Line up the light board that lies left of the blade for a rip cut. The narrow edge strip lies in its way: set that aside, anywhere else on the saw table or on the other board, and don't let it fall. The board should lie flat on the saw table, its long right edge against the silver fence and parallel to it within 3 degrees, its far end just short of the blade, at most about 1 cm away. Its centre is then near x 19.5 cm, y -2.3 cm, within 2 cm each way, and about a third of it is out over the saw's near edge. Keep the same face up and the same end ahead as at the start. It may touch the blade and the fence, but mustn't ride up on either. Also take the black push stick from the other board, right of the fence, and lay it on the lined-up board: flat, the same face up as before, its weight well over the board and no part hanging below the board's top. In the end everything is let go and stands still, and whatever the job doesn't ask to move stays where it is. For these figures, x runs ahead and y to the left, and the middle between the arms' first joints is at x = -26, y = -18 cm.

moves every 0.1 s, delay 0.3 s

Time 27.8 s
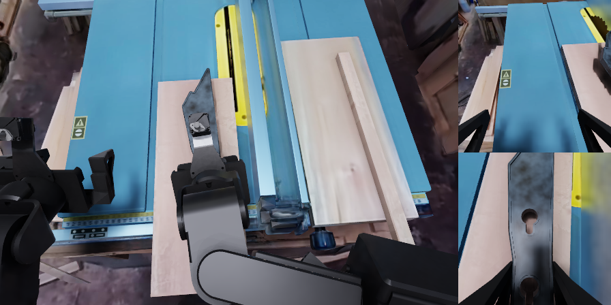C567 R486619290491579561599498517041e558577240 L437604291503559581600499498100e424596178

R492505491497500502519 L496495498
R492504491497500502519 L497498498
R492505491497500501513 L498499499
R493506491497500501500
R493505492
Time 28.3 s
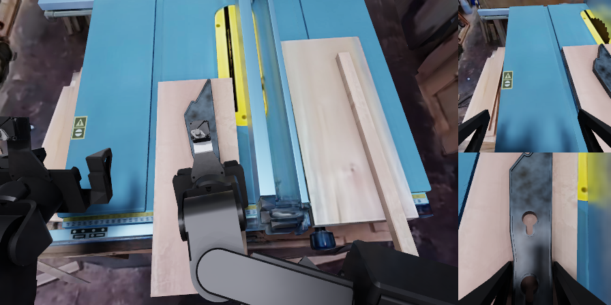C567 R487622290492579560599498516051e557579238 L437603291502558582600500498100e424596178

R498505495
R500503499
R500489500
R499477499
R497461503503499501500
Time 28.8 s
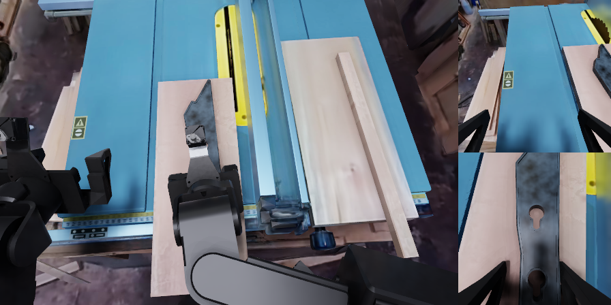C567 R485623288491580559599500516058e556579238 L436602291501558582600500498100e424596178

R497450508505498501500
R498459508505497500500
R504462504506497500500
R511463499506499500500
R513466502507498500500
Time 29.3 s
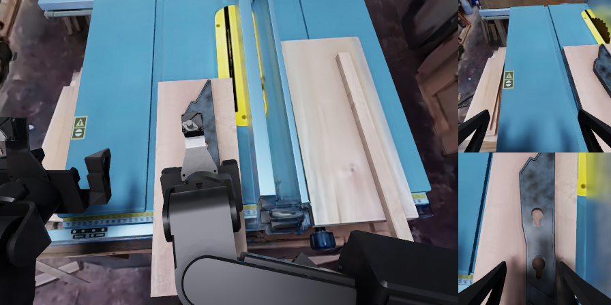C567 R483610286490583555599502515058e556573243 L436602291501558582600500498100e424596178

R517470501507498499500
R521476497506499499500
R519477498507498499500
R517480499506499500500
R512485500505499499500
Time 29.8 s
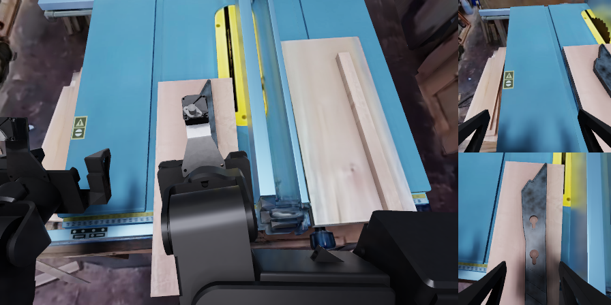C567 R488598282490580559599502515058e559564250 L436602291501558582600500498100e424596178

R511487501505499499500
R511488503505499499500
R513489503504499499500
R513490503504500499500
R511489503504500499500
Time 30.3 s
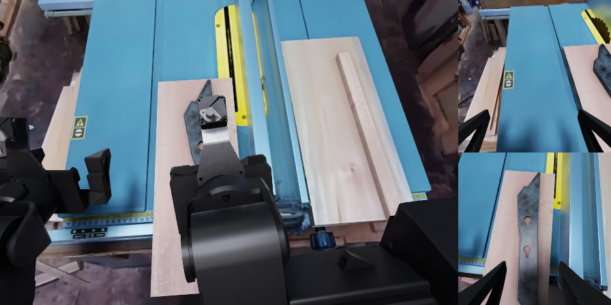C567 R491593280489578562599502515058e562558253 L436602291501558582600500498100e424596178

R511492502503500499500
R511491503504500499500
R511493504503500499500
R508494504503500499500
R507495505503501499500
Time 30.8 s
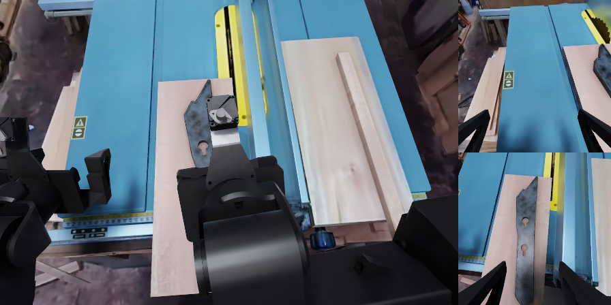C567 R494590279488576564599502516058e564557254 L436602291501558582600500498100e424596178

R507495505503501498500
R507496504
R507496504
R505496503
R503498501
